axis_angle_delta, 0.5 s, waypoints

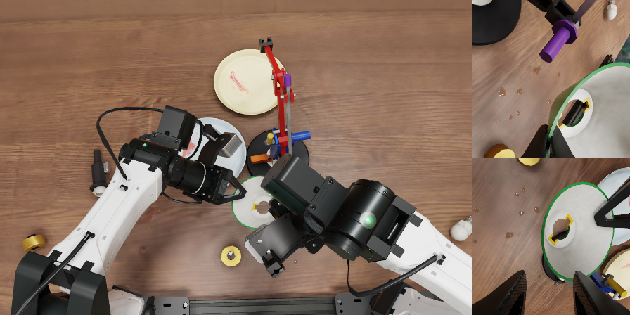R 164 -37 237, 21 24 -95, 72 62 31, 34. L 224 40 155, -12 -76 -64, -39 -56 73, 4. Camera 36 40 917, 32 1 -95, -2 -100 -1

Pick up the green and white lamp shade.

right position: 0.0 0.0 0.0; gripper: 3.4
left position: 0.9 -0.5 1.6; rotation: -0.73 -0.68 0.08 2.5; gripper: 0.0
